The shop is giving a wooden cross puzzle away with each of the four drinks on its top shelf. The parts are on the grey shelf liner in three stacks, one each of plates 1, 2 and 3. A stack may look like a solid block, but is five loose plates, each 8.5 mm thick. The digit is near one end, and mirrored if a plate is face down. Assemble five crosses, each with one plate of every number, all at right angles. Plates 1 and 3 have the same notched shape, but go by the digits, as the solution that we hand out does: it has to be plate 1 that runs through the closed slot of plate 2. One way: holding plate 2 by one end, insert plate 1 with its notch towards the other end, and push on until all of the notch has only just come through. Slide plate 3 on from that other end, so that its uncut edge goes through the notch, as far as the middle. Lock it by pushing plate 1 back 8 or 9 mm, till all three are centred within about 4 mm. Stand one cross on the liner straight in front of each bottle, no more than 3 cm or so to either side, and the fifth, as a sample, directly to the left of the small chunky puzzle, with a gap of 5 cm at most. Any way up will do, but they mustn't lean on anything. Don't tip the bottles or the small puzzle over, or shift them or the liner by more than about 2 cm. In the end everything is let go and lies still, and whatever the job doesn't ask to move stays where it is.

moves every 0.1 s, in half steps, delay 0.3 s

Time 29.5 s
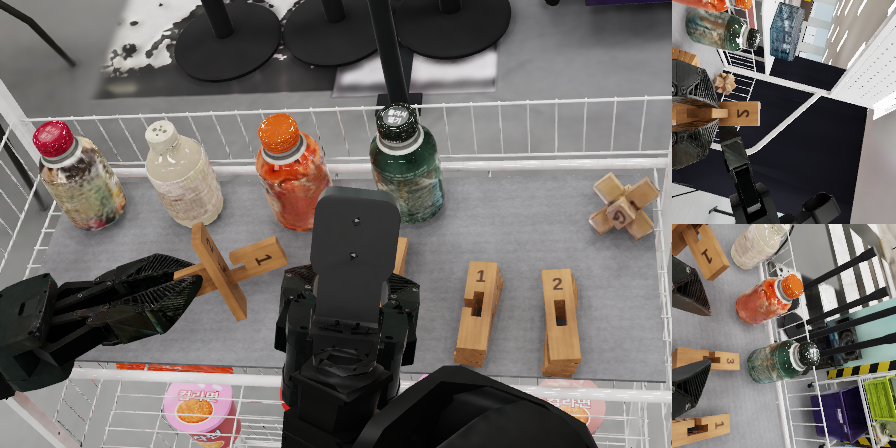C552 R476650350498558581597521488041e532619233 L445644348598493518515476404008e356609267

R506534513498508484500 L496500501524500513493e496500497
R501530510 L498500500515500508493e499504494
R503526508 L500500500511500505493
R503520506 L500498500509500505493
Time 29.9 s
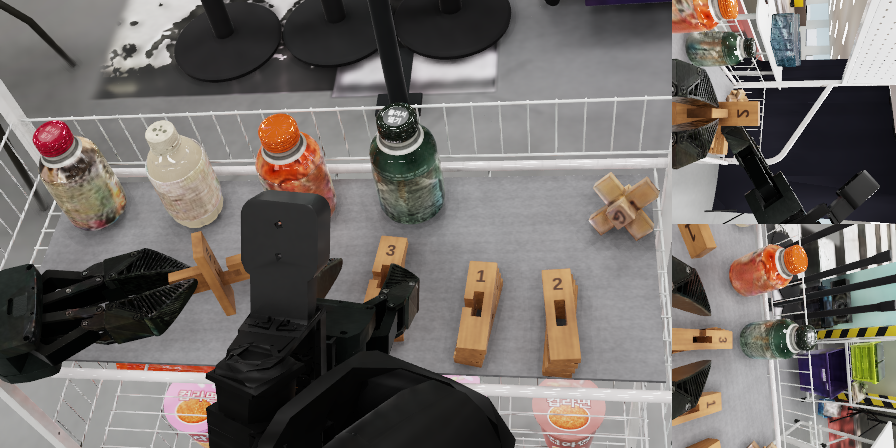C552 R479655354518557580597502477041e523620239 L443645349598503518518501402008e354607267

R501516504 L500500500507500505493
R501516504e506494511 L500498498506500503493
R499516504e508492513 L502498498506502503493
R503516506 L502500498506502503493
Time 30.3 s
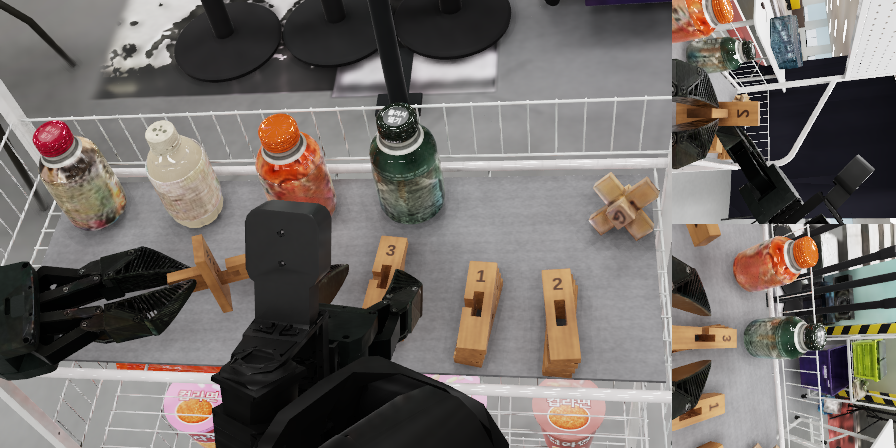C552 R479659355519557580597500476041e522620240 L443646349598506519518509402008e353608267

R501512504 L500500500504500503493
R502506502
hold
L501500496
